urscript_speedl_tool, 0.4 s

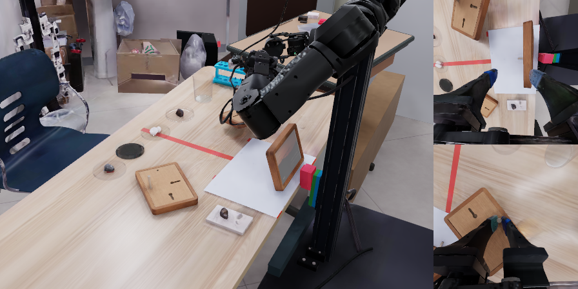R 92 714 1328, -45 89 -9, 14 17 98, 6. L 139 619 1050, 17 91 37, 83 7 -55, 62. Camera 794, 1 56 83, 100 -2 0

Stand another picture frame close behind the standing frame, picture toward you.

speedl(in_tool([0.013, -0.106, 0.014, 0.28, -0.24, 0.18]), a=5) # right
rq_move(255) # right
speedl(in_tool([-0.030, -0.033, -0.025, 0.28, 0.09, 0.29]), a=5) # left
rq_move(87) # left
